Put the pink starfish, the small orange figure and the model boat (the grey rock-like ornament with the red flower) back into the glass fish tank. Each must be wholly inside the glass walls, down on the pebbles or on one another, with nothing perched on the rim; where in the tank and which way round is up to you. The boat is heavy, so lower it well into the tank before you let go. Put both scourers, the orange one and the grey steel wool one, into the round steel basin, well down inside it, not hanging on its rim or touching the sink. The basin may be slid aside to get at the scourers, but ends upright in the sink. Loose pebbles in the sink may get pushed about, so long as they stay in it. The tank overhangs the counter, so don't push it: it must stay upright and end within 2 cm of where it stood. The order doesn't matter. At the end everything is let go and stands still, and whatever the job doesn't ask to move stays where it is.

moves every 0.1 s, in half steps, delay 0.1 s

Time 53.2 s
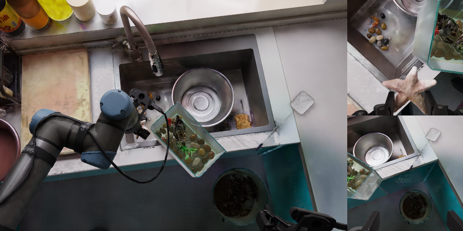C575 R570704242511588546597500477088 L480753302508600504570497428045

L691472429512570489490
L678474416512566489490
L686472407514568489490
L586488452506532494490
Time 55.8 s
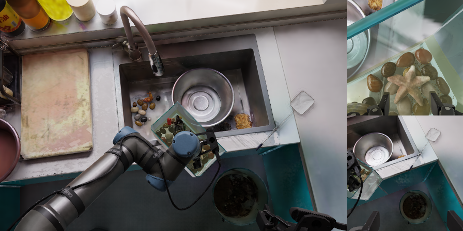C575 R570704242511588546597500477088 L521792292518598506529500404057

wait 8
L500474500
L500410498
L496328490
L487274477
L478278465
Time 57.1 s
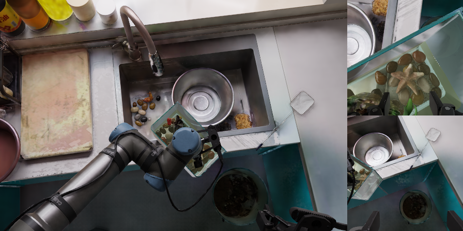C575 R570704242511588546597500477088 L520773291517598505529500404057

L480340467
L489422482
L498478494
hold
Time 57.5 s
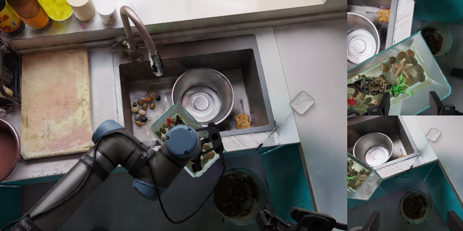C575 R570704242511588546597500477088 L517748287518598506529500404057

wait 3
L496500502
L483502513498504500500
L461508526498508502500
L438512541496514502500
L420516550494518502500
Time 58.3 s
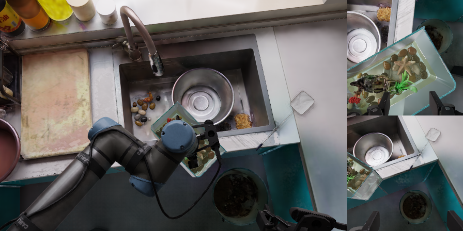C575 R570704242511588546597500477088 L512749290517598504524500403057

L403516559492522500500
L391518561492524500500
L381520560492526498500
L376520556492528496500
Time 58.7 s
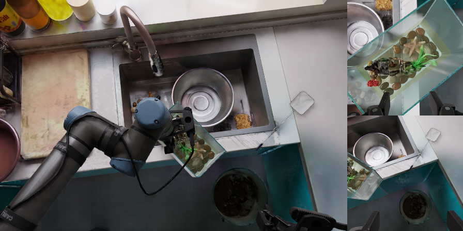C575 R570704242511588546597500477088 L493752301517599497510495401057

L372520552492528494500
L372516546494528492500
L376516540494526490500
L383514532496526490500
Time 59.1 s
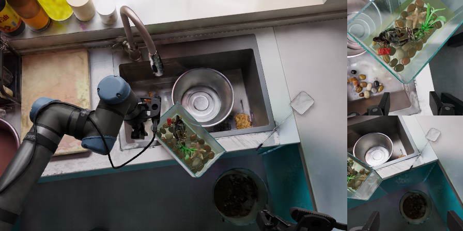C575 R570704242511588546597500477088 L470755310520597489492490401057

L395514525496522490500
L407510518498520490500
L423508514498516490500
L442506509500512492500
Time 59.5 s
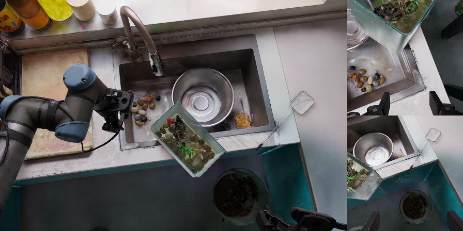C575 R570704242511588546597500477088 L454757314523596484480489403057

L466504504500506496500
L484502501
L496500500
hold
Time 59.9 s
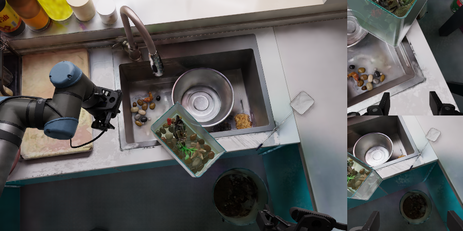C575 R570704242511588546597500477088 L448757315525595483475490404057

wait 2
L500508510500504500500
L506532540504516502500
L514566583510530504500
L526606623516546505500
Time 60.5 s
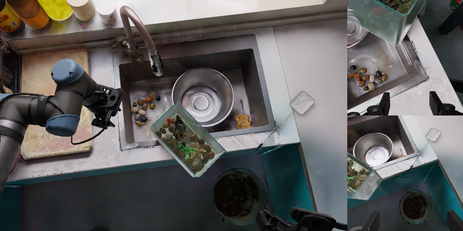C575 R570704242511588546597500477088 L449762321523596484467492406057

L537642646520558507500
L547678658522568509500
L555704656523572511500
L559724641521572511500
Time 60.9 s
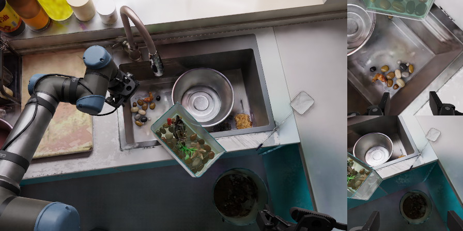C575 R570704242511588546597500477088 L456786345514598489438500422057

L560730619519570511500
L554722594515564511500
L547696568513556511500
L536658542510544510500
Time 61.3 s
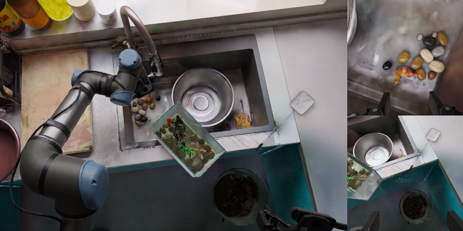C575 R570704242511588546597500477088 L466826367504600497411502455057

L523602521506528506500
L510546508502512502500
L502514502
hold
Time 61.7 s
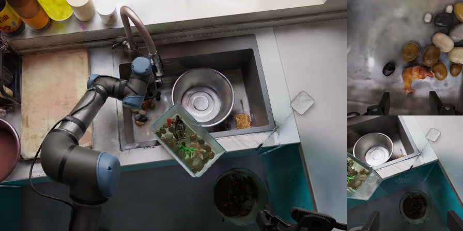C575 R570704242511588546597500477088 L470843371500600500405500470057

hold
hold
hold
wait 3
L500508500500500500481
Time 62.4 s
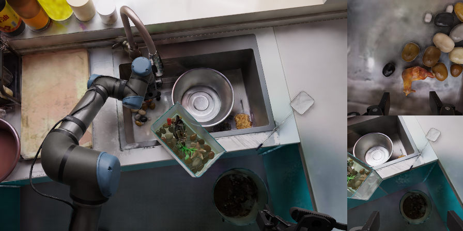C575 R570704242511588546597500477088 L470843371501600500405500470057

L500514500500500500481
L500518500500500500482
L500516500
L500514500
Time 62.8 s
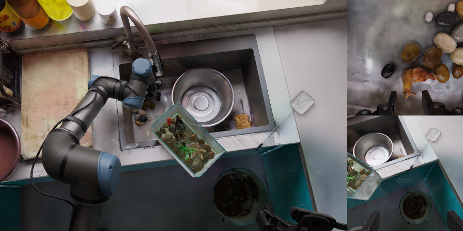C575 R570704242511588546597500477088 L470846371501600500405500470039

L500514500
L500512500
L500512500
L500508500
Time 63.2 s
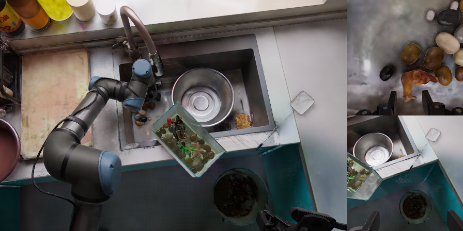C575 R570704242511588546597500477088 L470848370501600500405500470039

L500508500
L500506502
L500508502
L500506502
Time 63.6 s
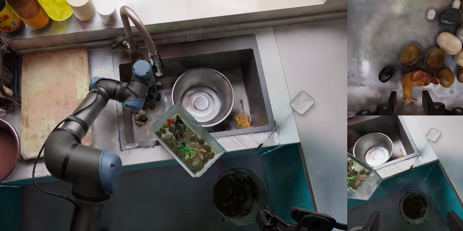C575 R570704242511588546597500477088 L470850370501600500405500470039

L500506500
L500508498
L500510498
L500510496
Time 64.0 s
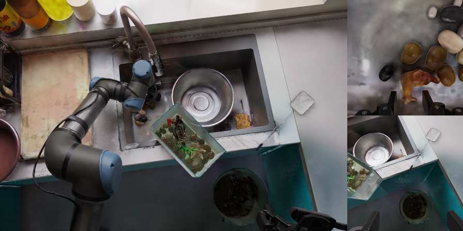C575 R570704242511588546597500477088 L470850371501600500405501470039

L500512496
L500512494
L502508498
L502504500
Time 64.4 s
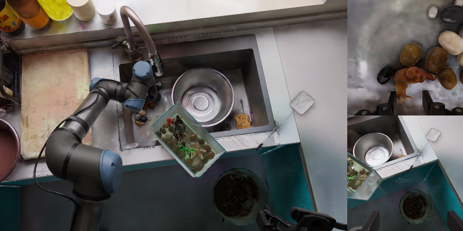C575 R570704242511588546597500477088 L470852371501600500405500470039

L502506500
L502504500
hold
hold
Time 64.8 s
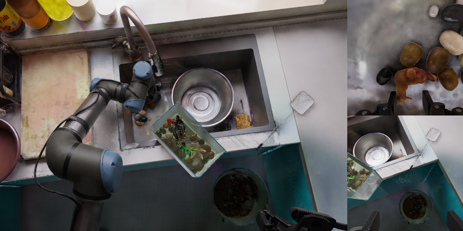C575 R570704242511588546597500477088 L470853371501600500405500470039

hold
hold
L500500500500500502462
L500500500500500502462
L500500500500500502462
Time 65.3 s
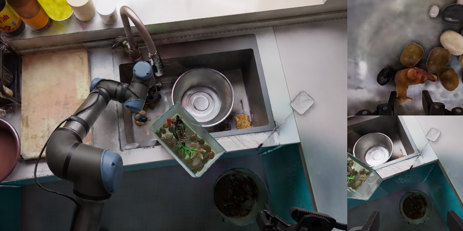C575 R570704242511588546597500477088 L470853371500600500405500470022

L500500498500500500479
L500500498500500500495
hold
hold
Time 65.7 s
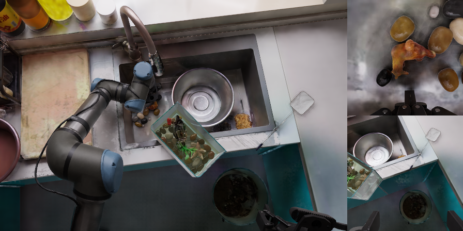C575 R570704242511588546597500477088 L470853370500600500405500470001

hold
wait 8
L500494500500502500540
L500488498500504500540
L500482494500506500540
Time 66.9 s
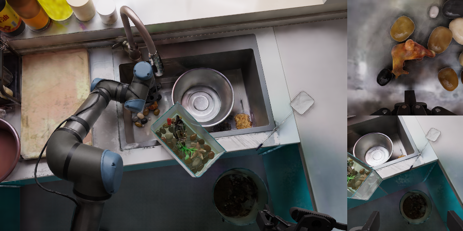C575 R570704242511588546597500477088 L470852370500600500404500471014

L502482492500508500540
L503486486500508500540
L507488480500508498527
L509494472500506498514
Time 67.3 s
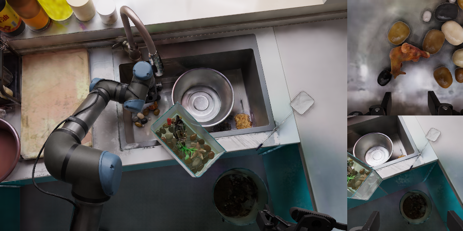C575 R570704242511588546597500477088 L470849368500600500403500475066

L509498472
L509502472
L509502476500502500500
L509502478
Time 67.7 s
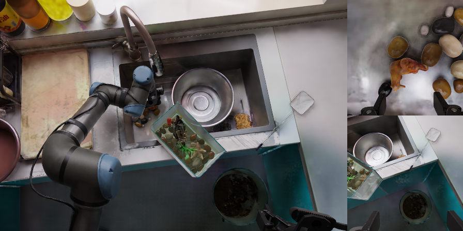C575 R570704242511588546597500477088 L471849363501600500403501477068

L507502482
L505504482498502500500
L505504484
L505504484
